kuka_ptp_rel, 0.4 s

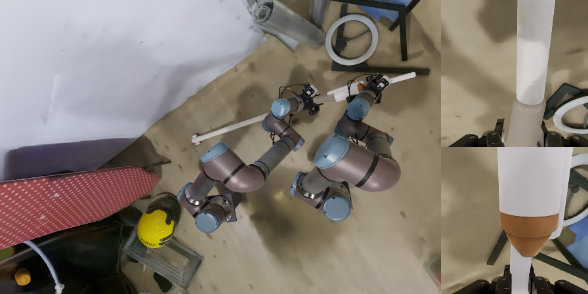R joints 50 -60 133 -197 -99 44, 488 -588 293, 32 -48 -81, 95 15 29, 20. L joints 34 -36 91 -178 -108 24, 481 -327 236, 3 -60 -80, 100 8 -2, 43. Camera 393 -252 1745, -3 31 -95, -20 -93 -30

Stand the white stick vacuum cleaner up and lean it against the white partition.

R: PTP_REL {A1 1.36, A2 -2.46, A3 -0.51, A4 1.60, A5 -0.89, A6 0.32}
R: GRIP(0.5)
L: PTP_REL {A1 0.58, A2 -1.39, A3 0.52, A4 -0.35, A5 0.07, A6 -0.04}
L: GRIP(3.2)
